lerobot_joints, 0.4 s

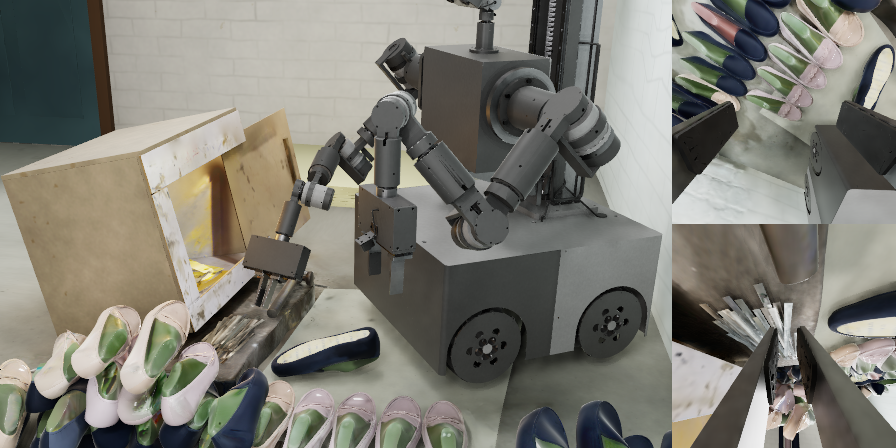R joints 138 -86 10 58 36 -40 23, 520 -109 57, 44 37 -82, -66 76 -1, 14. L joints -135 -78 114 -103 -36 137 -39, 419 408 324, 1 2 -100, 1 -100 -2, 86. Camera 960 1612 909, -33 -88 -34, -94 35 0
{"right_j1.pos": 137.5, "right_j2.pos": -86.2, "right_j3.pos": 10.2, "right_j4.pos": 57.5, "right_j5.pos": 36.1, "right_j6.pos": -40.0, "right_j7.pos": 22.7, "right_grip.pos": 16, "left_j1.pos": -135.1, "left_j2.pos": -78.4, "left_j3.pos": 114.0, "left_j4.pos": -102.7, "left_j5.pos": -36.3, "left_j6.pos": 137.1, "left_j7.pos": -39.3, "left_grip.pos": 100}

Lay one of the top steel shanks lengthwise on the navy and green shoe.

{"right_j1.pos": 136.5, "right_j2.pos": -86.5, "right_j3.pos": 10.2, "right_j4.pos": 56.6, "right_j5.pos": 34.6, "right_j6.pos": -38.8, "right_j7.pos": 24.1, "right_grip.pos": 17, "left_j1.pos": -135.1, "left_j2.pos": -78.4, "left_j3.pos": 114.0, "left_j4.pos": -102.7, "left_j5.pos": -36.3, "left_j6.pos": 137.1, "left_j7.pos": -39.3, "left_grip.pos": 100}
